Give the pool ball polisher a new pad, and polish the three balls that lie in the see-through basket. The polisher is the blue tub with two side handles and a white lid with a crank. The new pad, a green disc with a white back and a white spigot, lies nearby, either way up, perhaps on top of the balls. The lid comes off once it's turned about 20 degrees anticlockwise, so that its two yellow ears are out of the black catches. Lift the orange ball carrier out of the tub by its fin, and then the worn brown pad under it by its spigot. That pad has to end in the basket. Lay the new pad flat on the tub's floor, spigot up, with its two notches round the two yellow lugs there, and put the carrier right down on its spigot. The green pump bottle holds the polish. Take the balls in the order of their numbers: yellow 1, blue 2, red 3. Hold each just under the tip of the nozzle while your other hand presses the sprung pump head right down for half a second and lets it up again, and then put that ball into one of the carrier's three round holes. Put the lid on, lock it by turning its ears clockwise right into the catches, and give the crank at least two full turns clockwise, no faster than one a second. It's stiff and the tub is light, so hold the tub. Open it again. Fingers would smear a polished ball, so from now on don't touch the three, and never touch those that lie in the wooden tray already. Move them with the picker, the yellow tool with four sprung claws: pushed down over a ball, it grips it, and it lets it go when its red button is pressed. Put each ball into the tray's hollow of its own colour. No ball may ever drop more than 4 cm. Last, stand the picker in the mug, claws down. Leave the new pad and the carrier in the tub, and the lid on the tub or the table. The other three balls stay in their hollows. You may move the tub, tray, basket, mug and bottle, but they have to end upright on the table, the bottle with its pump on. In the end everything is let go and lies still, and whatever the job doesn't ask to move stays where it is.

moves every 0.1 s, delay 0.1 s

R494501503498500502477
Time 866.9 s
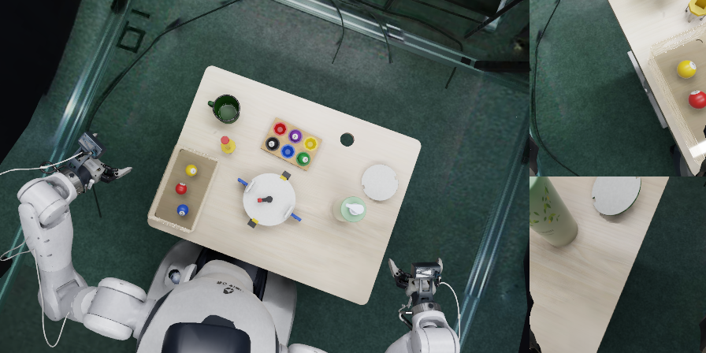C585 R603823227497556583600502502127e562831126 L395815300554559560573502432126e357820197

R487501505497499505478
R474500511494498507465e515479488
R467499514492498509477e522470486
R470502512492497507486
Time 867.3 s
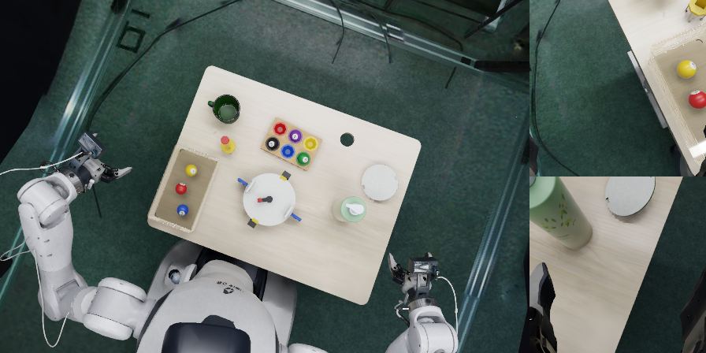C585 R597822230493559580599511501092e566827124 L395815300554559560573502432126e357820197

R472501512492498506479
R469497514491499506481e524469500
R465494516491498506487e528462501
R466496514490499505480
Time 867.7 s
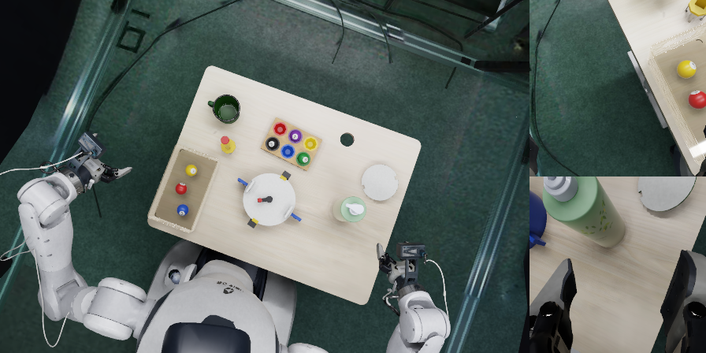C585 R585821235485566573598521501066e575816124 L395815300554559560573502432126e357820197

R466496514490500504481
R465496515491499504488
R465496515491499503480
R466498514490500502481e522453522
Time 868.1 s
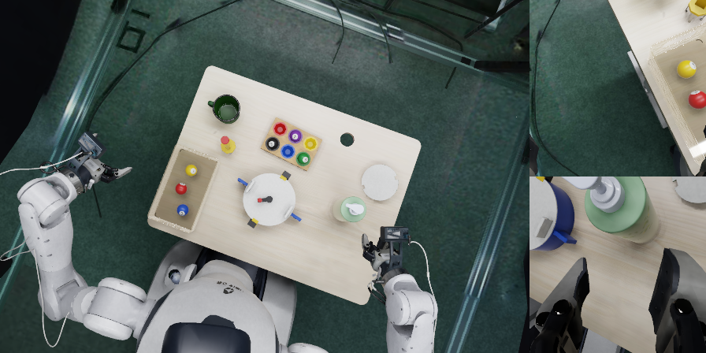C585 R572819241480574564596528497044e585802129 L395815300554559560573502432126e357820197

R466498513490500502488
R466502512490501501500
R466504512489502500500
R466506511489501500500
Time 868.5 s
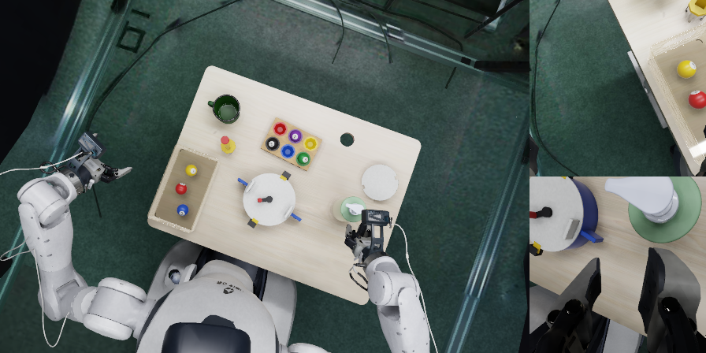C585 R558817247479581554595531491029e592782140 L395815300554559560573502432126e357820197

R468508511489502500500
R469510511489503500500
R469509511490503499500
R469513510490504498500
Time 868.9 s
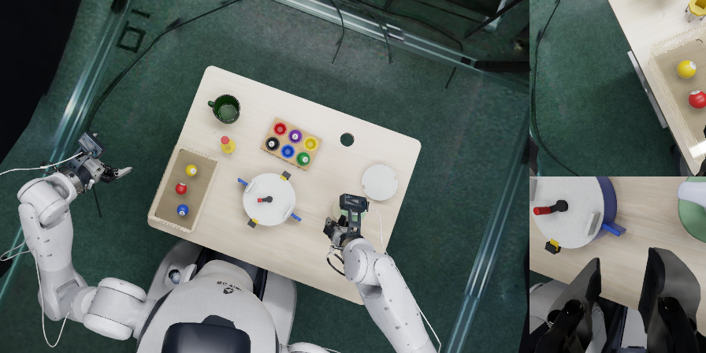C585 R544820251480588542594530482029e593764155 L395815300554559560573502432126e357820197

R468516509490504498500
R469517508490504498500
R471519508490505498500
R472522508489506497500e478482547
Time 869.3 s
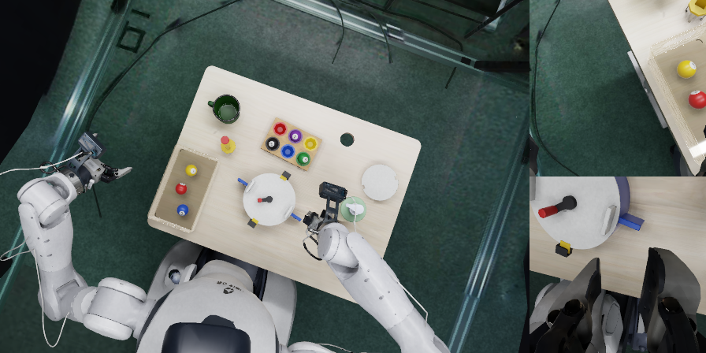C585 R532827255485594530593524471029e588755173 L395815300554559560573502432126e357820197

R474522506490506498500e476482543
R481527505490507496500
R485529503489508495500
R484525502491506497500
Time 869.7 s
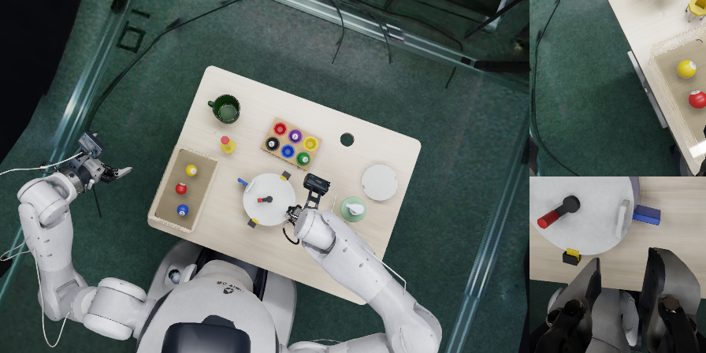C585 R524834257490598519590517460029e581750189 L395815300554559560573502432126e357820197

R491521502493505496500
R496520500493506496500e477490521
R498516501495505497500e478490517
R500512502496504497500
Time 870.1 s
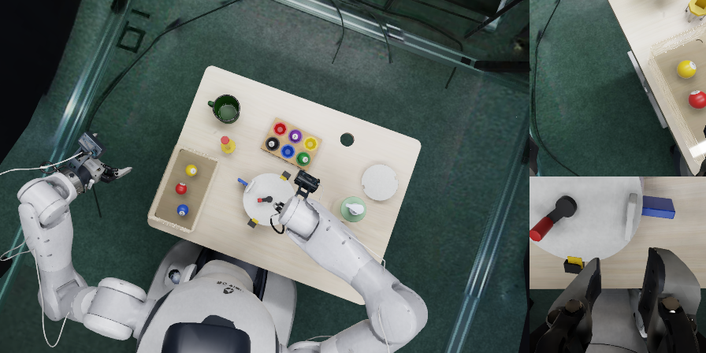C585 R517844257495600508587508451029e570747201 L395815300554559560573502432126e357820197

R501510501497503497500
R500508500498502498500
R500507499498502499500e481486506
R500507500497502499500e476482506
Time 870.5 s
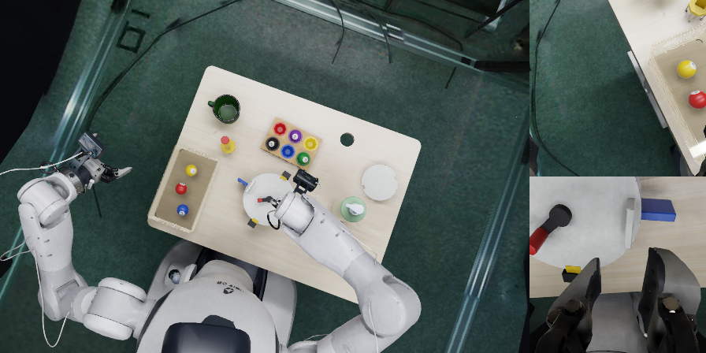C585 R516847257497600504585505447029e566746205 L395815300554559560573502432126e357820197

R505506501498502497500
R503506501498503498500
R501505500498502499500e482490505
R501504500e484489503
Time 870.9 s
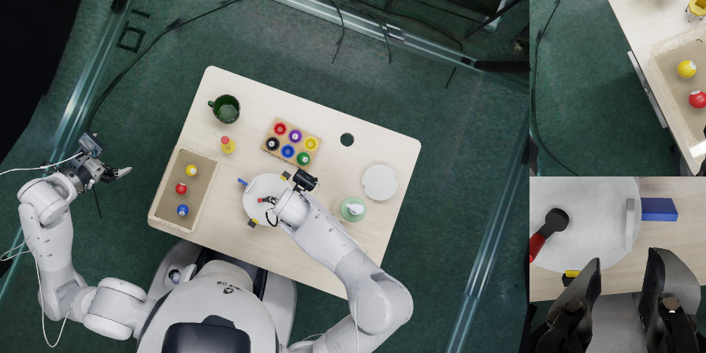C585 R516849258498600501583502445029e560742207 L395815300554559560573502432126e357820197

R505501501
R503500501
hold
hold
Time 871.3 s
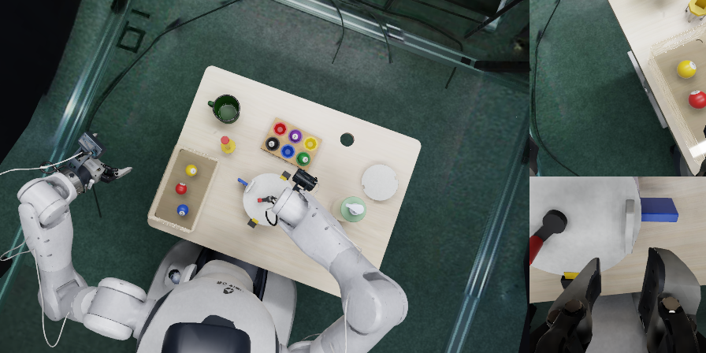C585 R516850258499600500583501445029e556740208 L395815300554559560573502432126e357820197

R502504499
R503508498
R503517497e486497506
R503524495e483498509
R507525495
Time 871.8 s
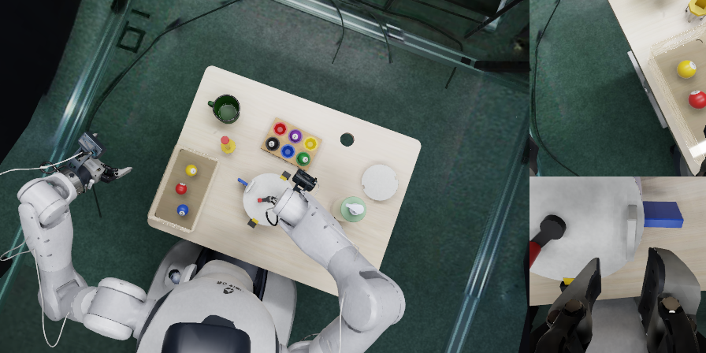C585 R516854258498600501583502445029e554740209 L395815300554559560573502432126e357820197

R505524496
R501521496
R501518498e488504509
R501512499e487500506
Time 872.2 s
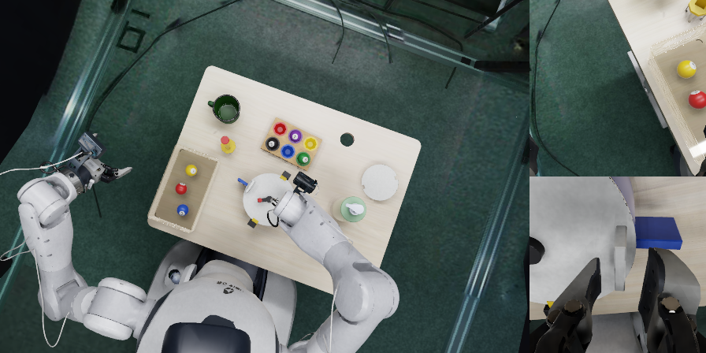C585 R517863257499600501583501445029e552743212 L395815300554559560573502432126e357820197

R503508499
R502503500500501499470
R501502500500500499470
R501501499500500499482
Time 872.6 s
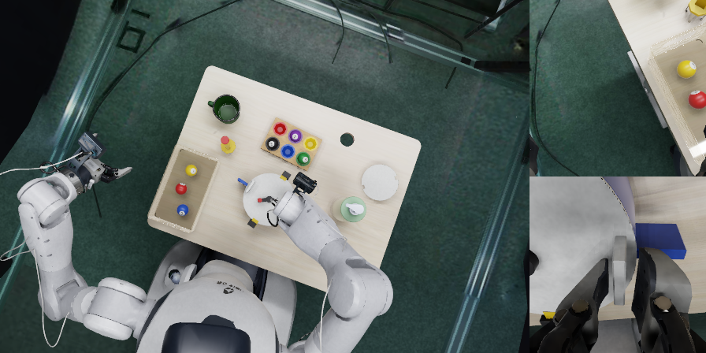C585 R518865257500600501583501444013e549743214 L395815300554559560573502432126e357820197

R501501499500500500492
R501501499500500500492
R501501499500500500492
R502501501500497500492
R503501502500495500492
R505501505500491499492
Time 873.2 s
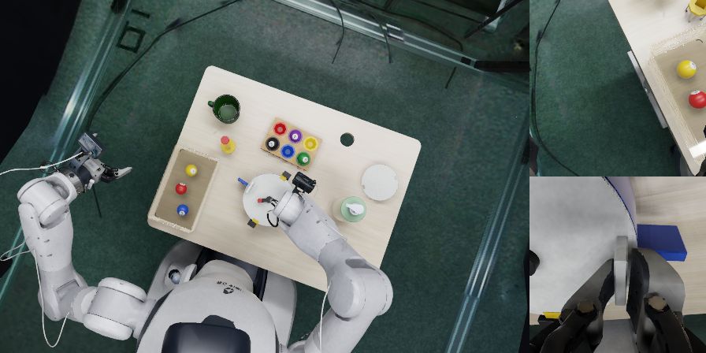C585 R518865257499600501585501447009e549743214 L395815300554559560573502432126e357820197

R505501508500486499492
R506501510500484500492
R506501510499484500492
R505500511499484499492
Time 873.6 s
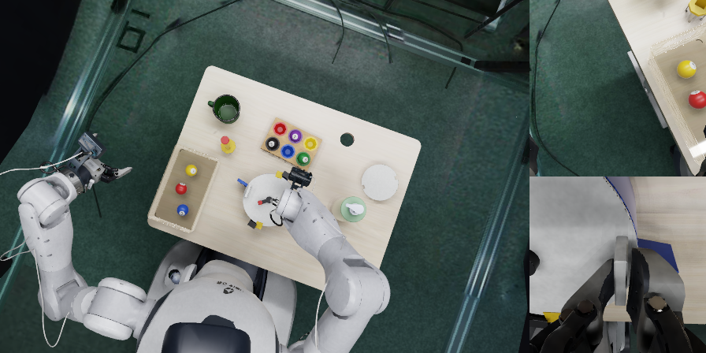C585 R519865260499600501594501465009e547743215 L395815300554559560573502432126e357820197

R504500511500484499492
R503494509500488500492
R502488506500491500492
R502477505501495500492
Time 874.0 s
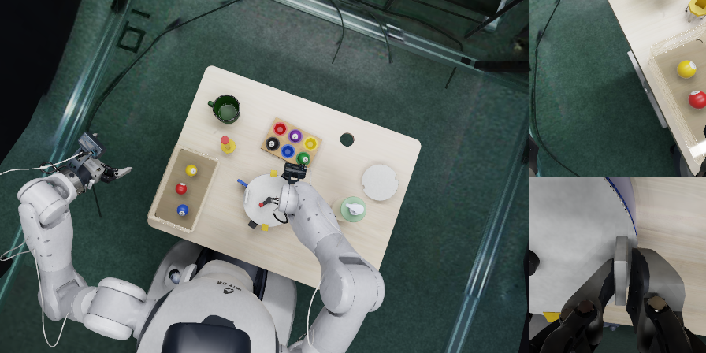C585 R520865263500600500599500484009e545743216 L395815300554559560573502432126e357820197

R501471503
R500474502
R498480501
R498489500
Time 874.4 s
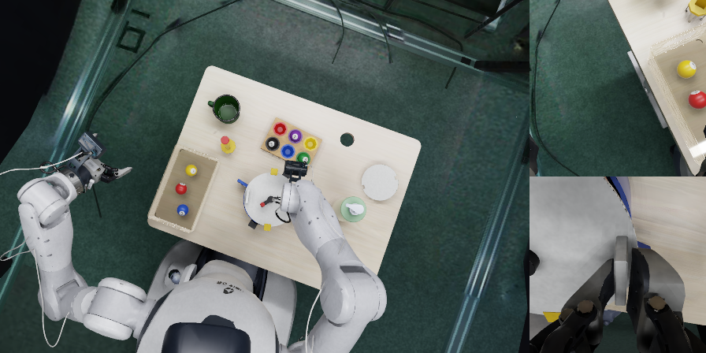C585 R522855264500600501599500488009e544738212 L395815300554559560573502432126e357820197

R497495501
R497499500
R497499500
R497499500
R497499500
R497499500
hold
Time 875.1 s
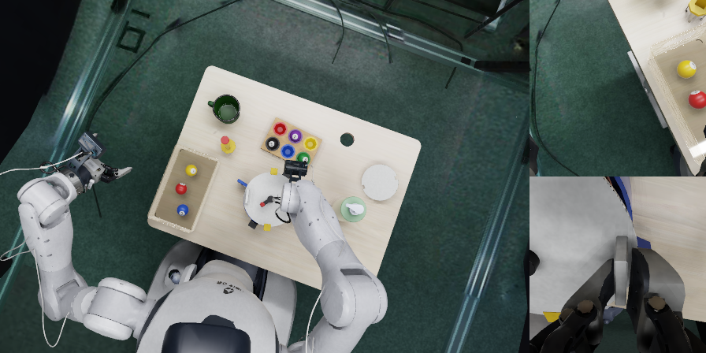C585 R521853264500600501599500488009e544736211 L395815300554559560573502432126e357820197

hold
hold
hold
R504498493 L505500498498502501481
R507496485499499500492 L509500496496503502481
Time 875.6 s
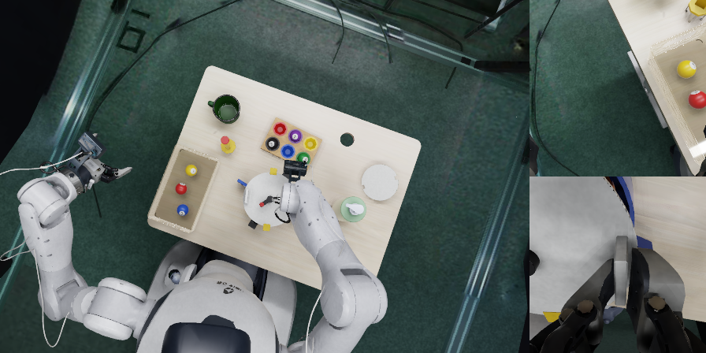C585 R521853264500600501599500488009e544736210 L395815300554560559573502431124e356819197

R513495476500498500492 L517499492493505504468e476471504
R519495470 L523498489491507506478e471461506
R520495468500499499492 L522500487491508507487
R521497469 L524499486492507506481
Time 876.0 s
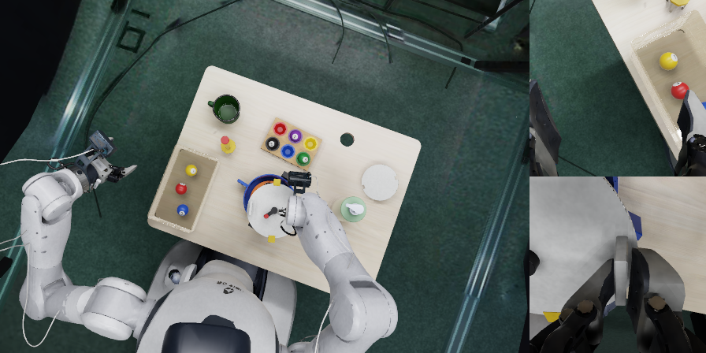C585 R524851256499600501600501490009e548732205 L401814298555566551569499427092e350811199

R522498469 L528497485492507506483e482463514
R523499467499500500492 L532495484493508506489e481455516
R516499477e516496482 L520498488495505505500
R518500478e517498481 L520499488496505504484
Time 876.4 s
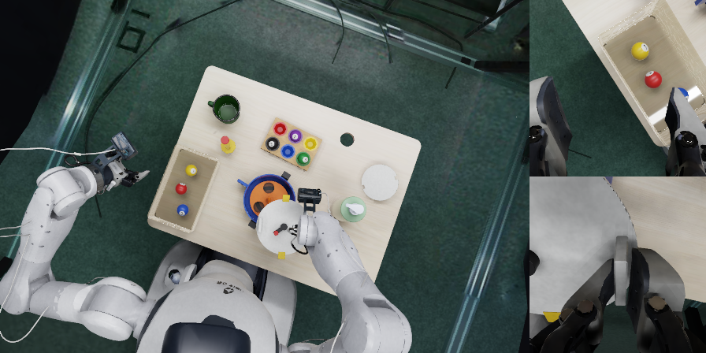C585 R532850242500600500600500492009e554727195 L413812292554576537561495421074e343796206

R521501475 L527497486495505504484
R524502469500500500492 L534497484494507505489e494461524
R517501478 L523497489497505504500e496468516
R519502479 L521501490497504504485
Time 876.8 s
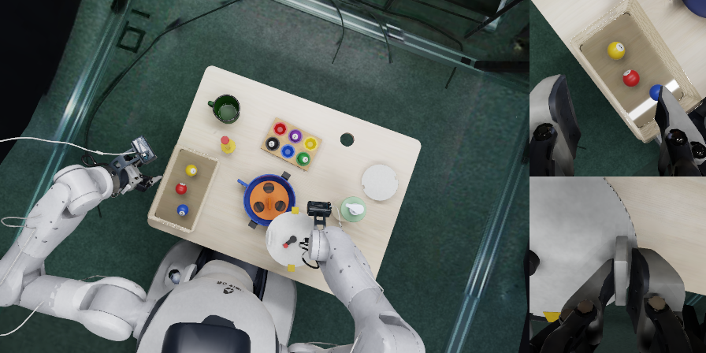C585 R539850233499600500600501493009e560726187 L423811286552581528556492417059e341785214

R524504477 L528501487496504504486
R528505472 L534502485496506505490
R520504481 L523502490498505503500
R521505483e513504483 L522504491498504503490
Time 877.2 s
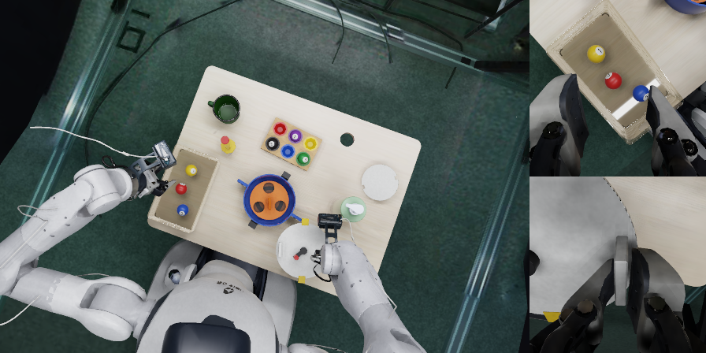C585 R548851224500600500600501493009e563725180 L434811282550584521551491415045e342773222

R527508481e515505481 L529505489497504503490
R530510476 L533507486497505504493
R521507483 L521506490497503503500
R522509488 L521508491498503503500
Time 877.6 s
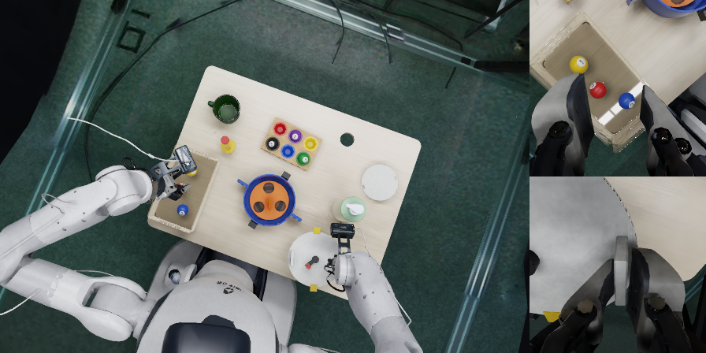C585 R557854218500600500600500493009e568726173 L445813278548586515547489412035e346760231

R528513489 L528510491498504503500
R535516487 L532513488497505504500
R524511490e511509494 L521509493498503503500
R523514495499503499492e513512498 L521510495499502503500
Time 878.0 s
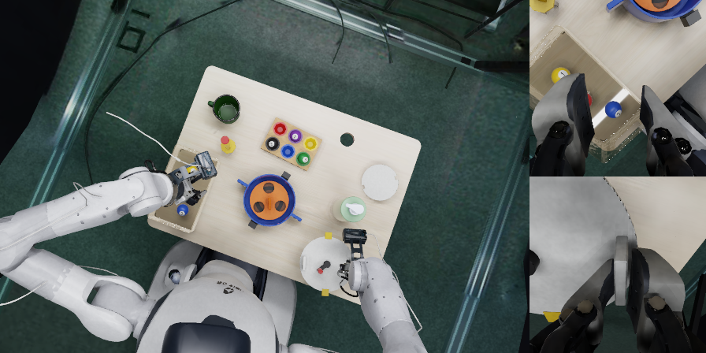C585 R567858214500600501600501493009e571728172 L456816274545589510543488411035e355749240

R526519499 L527513494499502503500
R532523499500503500492 L532516491499504504500
R522516498 L521511494499503502500
R517517499 L521513495499503502500
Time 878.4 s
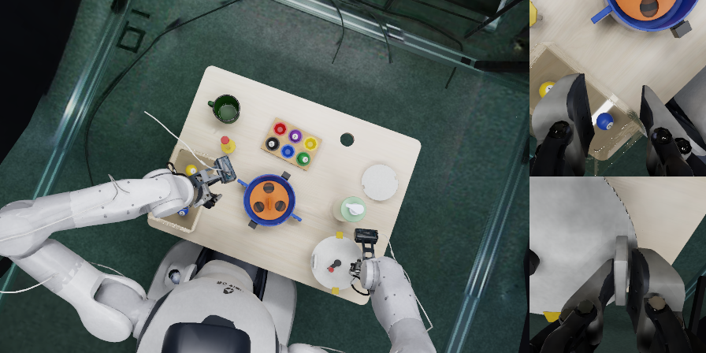C585 R575864214500600501600500491009e575733172 L465820272543590508541488410035e365742247

R515521502499501500492 L527516495499502502500
R516524503499502500492 L531520493499503503500
R510516504 L520513495500502502500
R505512502 L520515496500502502500
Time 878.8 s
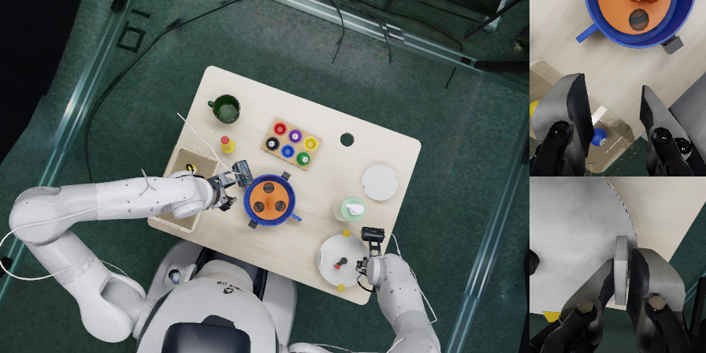C585 R582872215500600500599500488009e579739176 L476827270540592505538489408035e379739255

R503512502 L526519496500502502500
R502514501e508513502 L530523494500503503500
R502509500e506509500 L519515496
R500505500 L519516497
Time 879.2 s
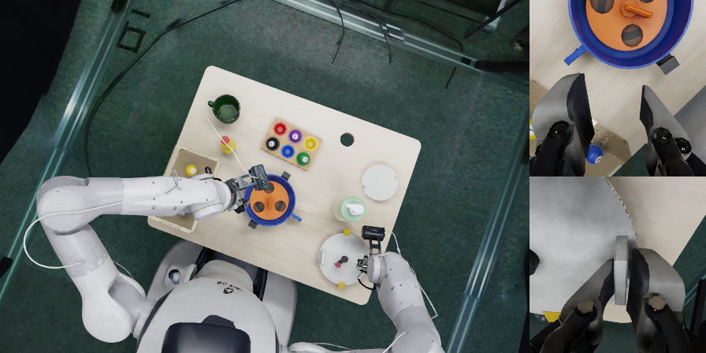C585 R583876215500600500599500488009e581743178 L485834268537593505536490407035e392739261

R501504500 L523521499501501501500
R501505500 L527527496501502503500
R501503500 L518518497
R501502500500501500522 L517519498502501501500
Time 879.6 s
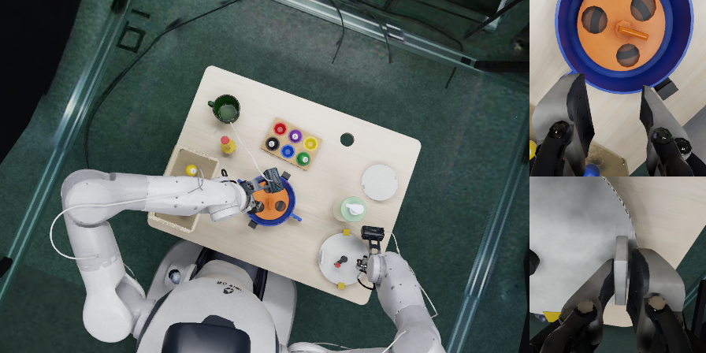C585 R583877215500600500599500488009e582744178 L494841267535594505534492406035e404743265

R501501501500501500522 L521524500503500502500
R501501500500500500518 L522528497503501502500
R501498500 L517523498504501501500e533505499
R501495499 L512520499504500502500e529500497
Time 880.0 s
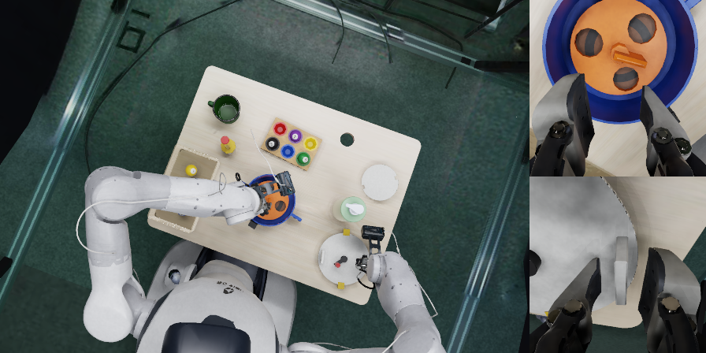C585 R583877216499600500599501488029e582744178 L501850267533594509534497406035e415747266

R501486499 L505511501503500502500
R501480498 L502503501
R502486498
R502488498 Le506493496
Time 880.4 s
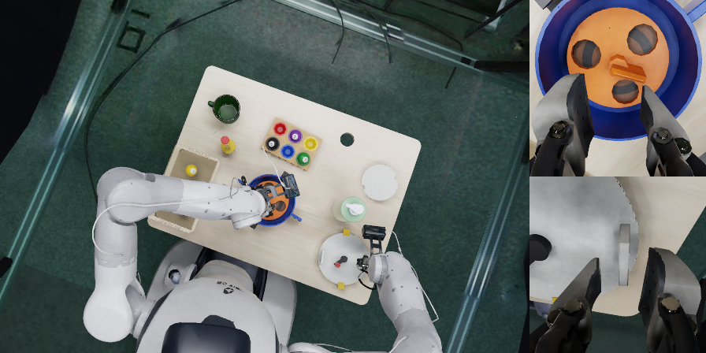C585 R583873216499600500599501488029e581741176 L504854267532594512534500406035e421747266

R501488496 Le507491495
R502487498 L499500502
R502490497
R502492497e500496491
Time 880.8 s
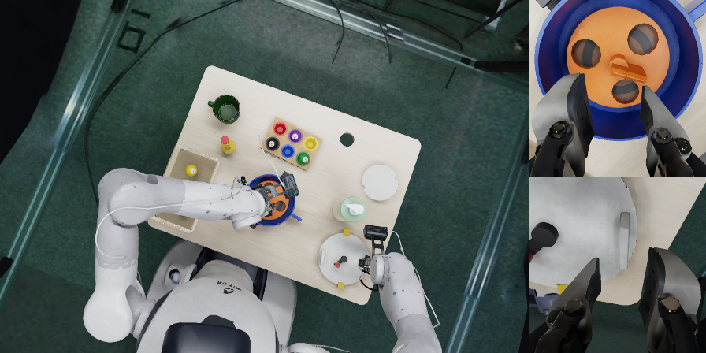C585 R583867216499600501599501488029e579738173 L503854267532594512534500406035e423745264

R501495497e501498492
R501496498 Le506493496
R501496498 Le506492495
R501496498
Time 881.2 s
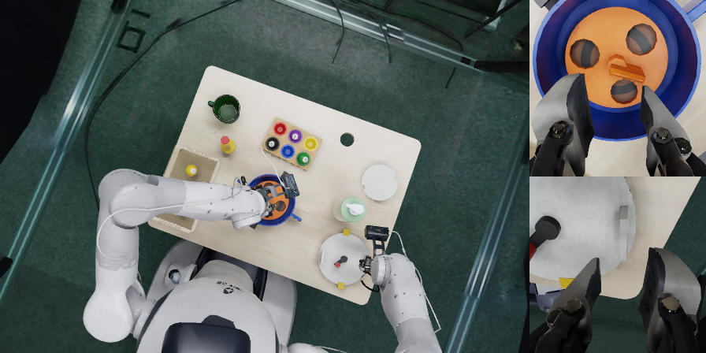C585 R583864216499600500599501488029e579737171 L504854266532594511534500406035e423744264

R501496497
R501496497
R502498497
R502500497
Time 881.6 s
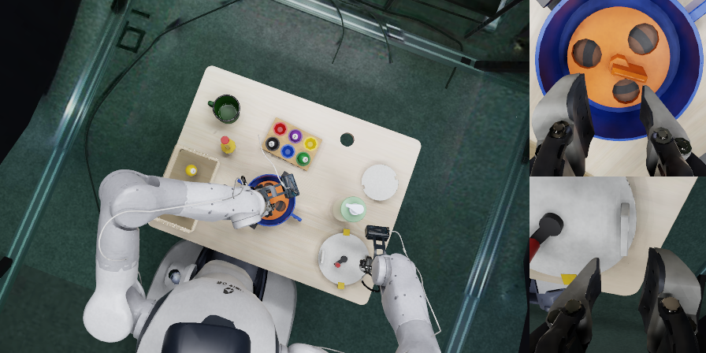C585 R583863216499600501599501488029e578736170 L503854267532594512534500406035e424743263

R501501497
R501501497
R501501497
R502501497
R502501497
R501500498
hold
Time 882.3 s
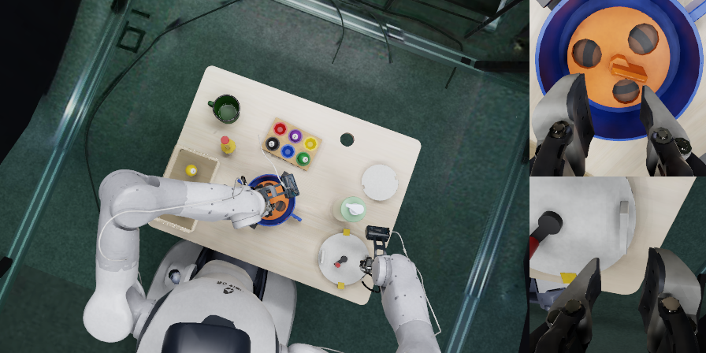C585 R583863216499600500599501488029e578735170 L503854267532594512534500406035e424743263

hold
R501501498
R501501498
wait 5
L500500500500497500500
L500501500500494500500
L500501498500489500500
L500502496499484500500
L501502494499482500500
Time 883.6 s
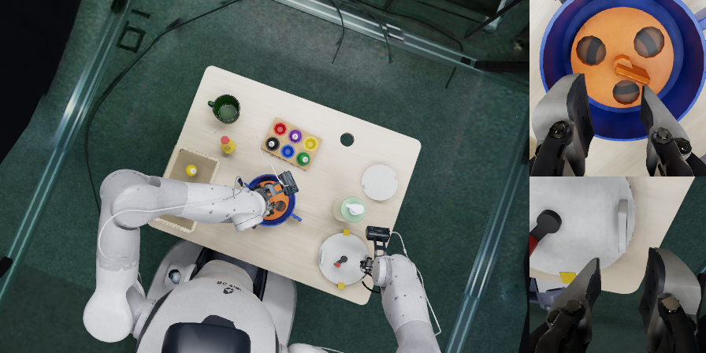C585 R583863215499600500599501488029e578735170 L503854268530594517546501411035e425744264

L501502495499482500500e507505500
L501502494499482499500e509504499
L500502497501482500500
L500502496500481500500
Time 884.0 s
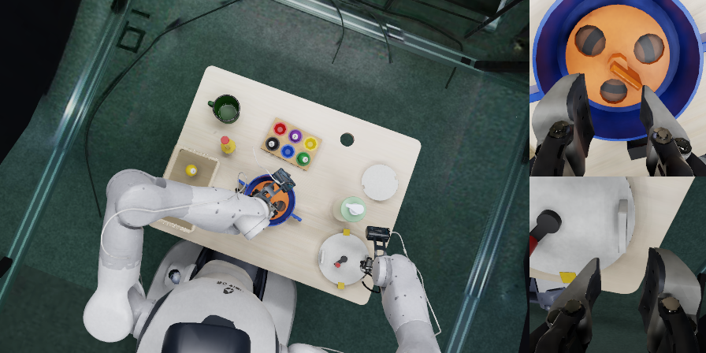C585 R583863215499600500599501488029e578735170 L503855267524594524569501427035e427746264

L501502494499481500500
L501502495499481499500e509508500
L501502496499481499500e511504498
L500501500501482500500
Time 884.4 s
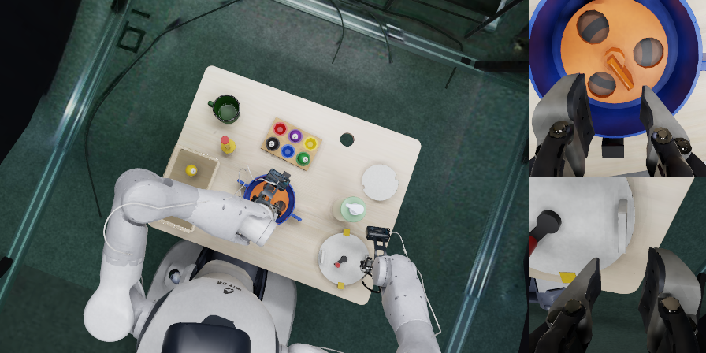C585 R583863215500600500599501488029e578735170 L502856265518594528585500447035e429751265

L501501499500481500500
L501502495499481500500e517498494
L502501498500481500500e521491489
L501500501502481500500
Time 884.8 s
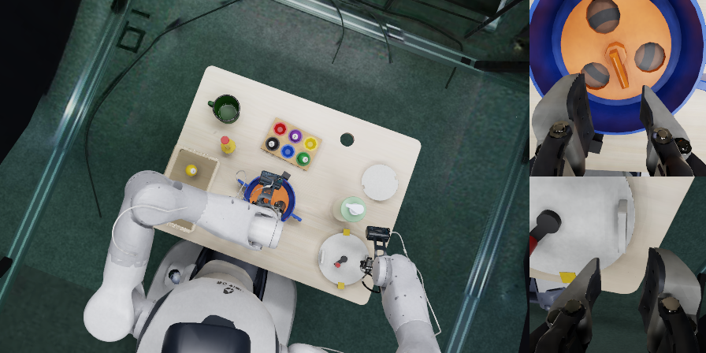C585 R583863215500600500599500488029e578735170 L502856264509595532596500473035e434753264

L500501502502482500500
L500509501501486500500e523489484
L501515502501489500500e525490483
L499522504502494501500
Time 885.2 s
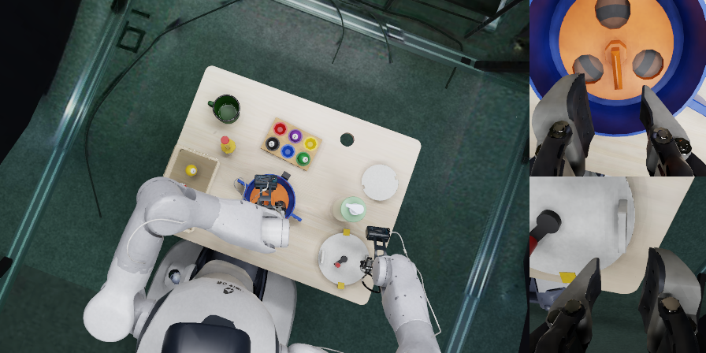C585 R583863215500600500599500488029e578735170 L502858263501594533600500498035e442749259

L499528503
L498529499e516510493
L498526498e517506490
L499516502
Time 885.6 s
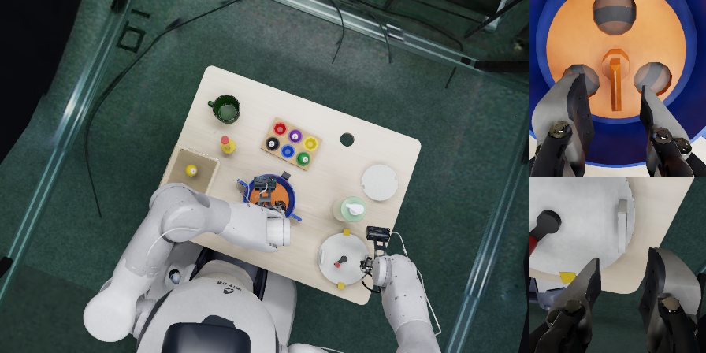C585 R583863215500600500599500488029e578735170 L502869264499594534600500504035e449752256

L499509502
L500505499499499500465
L500503499499499500465
L500502499499500500477
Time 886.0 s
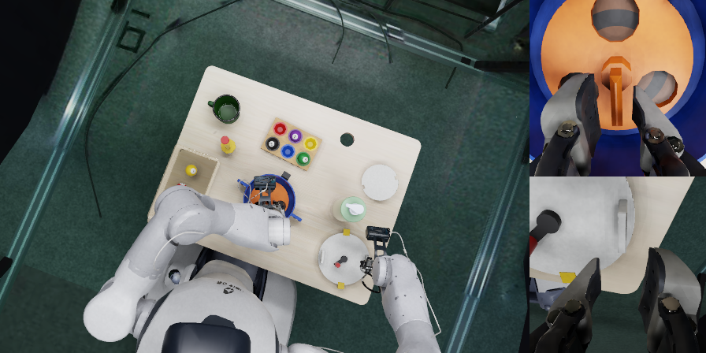C585 R583863215500600500599500488029e578735170 L502872265498594535600500504016e452754254

L499501498499500500493
L499501498499500500493e502498498
L499502498499500500492e502498498
L499498498
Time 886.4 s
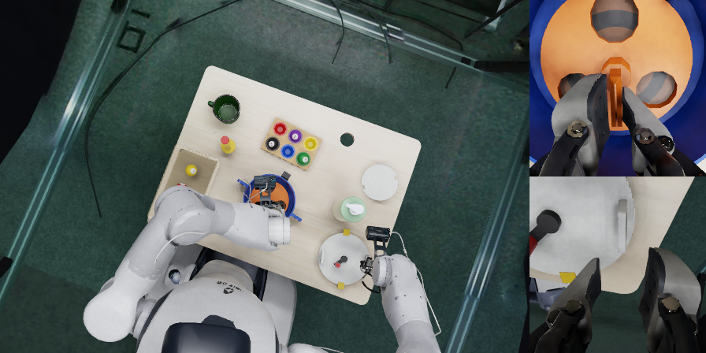C585 R583863215500600500599500488029e578735170 L502872265498594534600500504008e452753254

L499494498
L500482499
L501472500
L502464500
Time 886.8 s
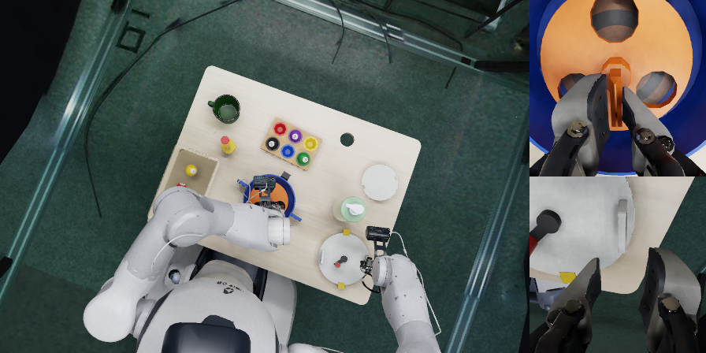C585 R583863215500600500599500488029e578735170 L501869264498594534600501504008e452751254

L502462500
L502470500
L502479499e496482493
L501490498e499489494
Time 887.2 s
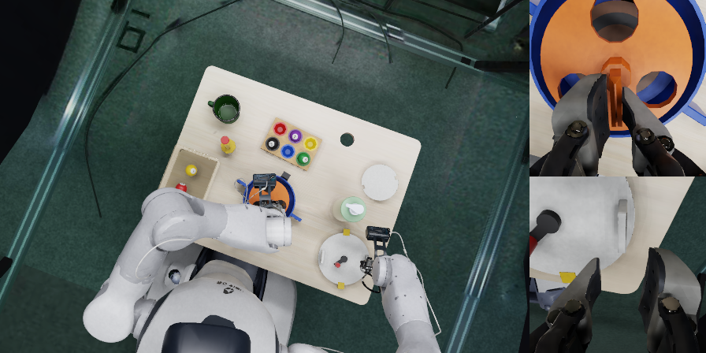C585 R583863215500600500599500488029e578735170 L501856265498594534600501504008e448741252

L501495500
hold
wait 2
L500498500500503500492
L500496500500506500492
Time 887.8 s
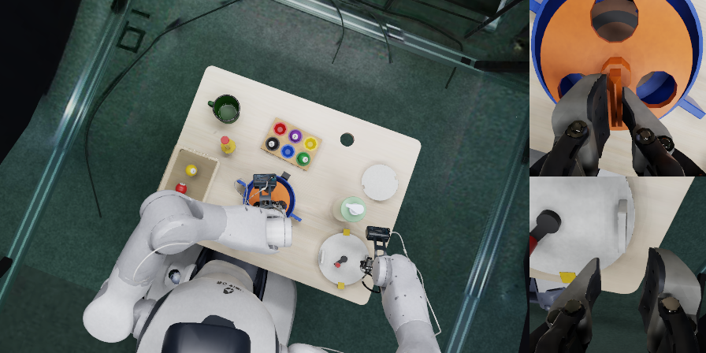C585 R583863215500600500599500488029e578735170 L502854264498594534600501503008e447738251

L500490500500511500492
L500486499500516500492
L500484499500518499492e487480494
L499484499499519499493e489476490
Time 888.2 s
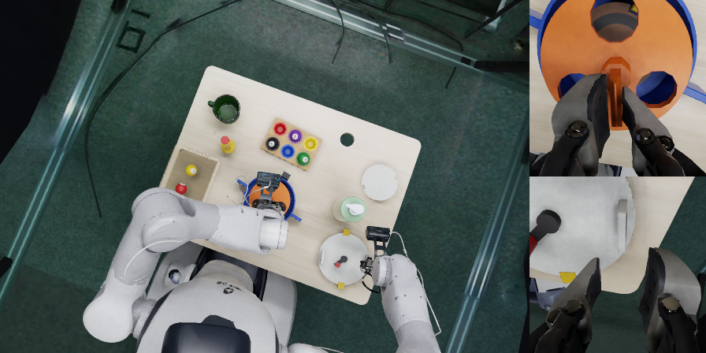C585 R583863215500600500599500488029e578735170 L502850264505594534599500485008e443736252

L497482502500520500492
L496483503501519500492
L497484501500518500492e487481491
L496484500500519500492e488480489
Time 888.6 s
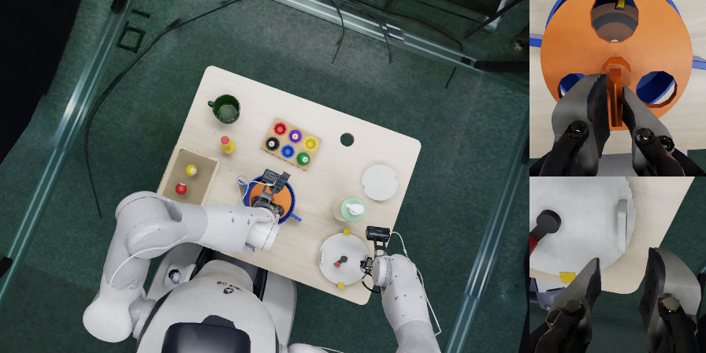C585 R583863215500600500599500488029e578735170 L502844264515594531590500457008e437728249

L495483503501519500492
L494483502500519500492
L494484501500519500492
L493484502501518500492
